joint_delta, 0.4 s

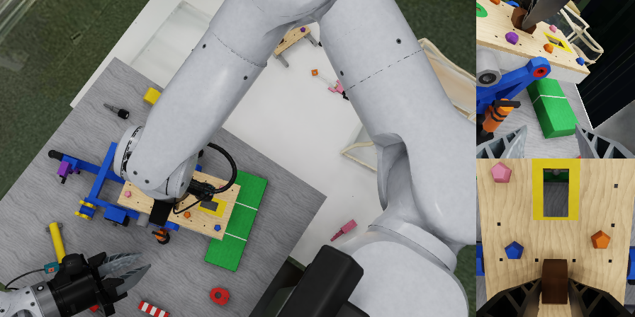R joints 12 -63 -38 -111 -15 -20 53, 310 -60 256, 0 1 -100, -26 96 1, 16. L joints 39 -47 -3 -66 -56 7 -81, 289 76 236, -45 -83 -34, -78 17 60, 34. Camera 124 22 1240, 13 -19 -97, -83 -56 0

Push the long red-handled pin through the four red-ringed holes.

R500500500500500500500484 L353395652622562276414499
